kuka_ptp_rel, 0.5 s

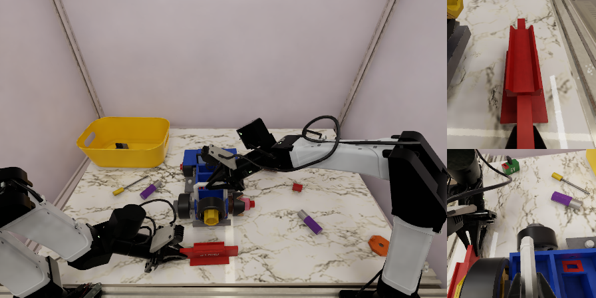R joints 48 108 80 -17 -41 -25, 254 32 162, -10 84 -53, 99 5 -10, 12. L joints -54 89 10 45 29 18, 118 108 21, 5 -86 -50, -100 -5 0, 11. Camera -161 -1 647, 76 0 -65, 0 -100 1

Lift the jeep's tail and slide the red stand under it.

R: PTP_REL {A1 -1.00, A2 1.39, A3 3.40, A4 -3.01, A5 -1.57, A6 0.60}
R: GRIP(0.0)
L: GRIP(0.0)
